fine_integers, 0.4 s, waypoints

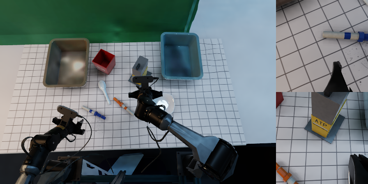R 335 -83 167, 62 -8 -78, -2 -100 9, 2. L 208 246 104, 49 -16 -85, -40 -91 -7, 43. Camera 73 -32 878, 33 -2 -94, -3 -100 1
33456,-8342,16709,28769,166,10087,238,20778,24567,10353,29083,-6429,8307,4314

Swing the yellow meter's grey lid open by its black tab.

37500,-3435,17924,27646,-2717,12065,169,21708,24163,9852,28828,-10261,6844,4244
